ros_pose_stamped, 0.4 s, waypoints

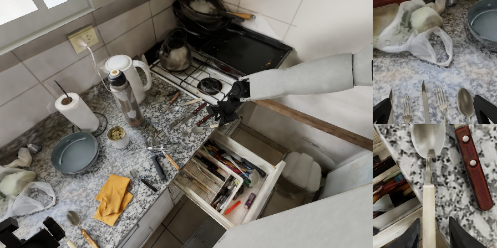R 428 -433 18, 14 32 -94, 92 -40 0, 31. L 490 300 157, 79 9 -60, 1 -99 -15, 89. Base. Head -43 58. Camera 184 0 745, 40 -36 -84, -68 -73 0
right_pose: {position: {x: 0.4281, y: -0.4330, z: 0.0178}, orientation: {x: -0.822, y: -0.541, z: -0.149, w: 0.098}}
right_gripper: {position: 0.0314}
left_pose: {position: {x: 0.4905, y: 0.3003, z: 0.1569}, orientation: {x: -0.895, y: 0.030, z: -0.440, w: 0.066}}
left_gripper: {position: 0.0889}
base: {forward: 0.0000, left: 0.0000, turn_left: 0.000}
head: {pan: -0.757, tilt: 1.004}

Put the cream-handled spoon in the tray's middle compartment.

right_pose: {position: {x: 0.4284, y: -0.4303, z: 0.0086}, orientation: {x: -0.821, y: -0.542, z: -0.150, w: 0.100}}
right_gripper: {position: 0.0318}
left_pose: {position: {x: 0.4904, y: 0.3003, z: 0.1568}, orientation: {x: -0.895, y: 0.029, z: -0.440, w: 0.066}}
left_gripper: {position: 0.0888}
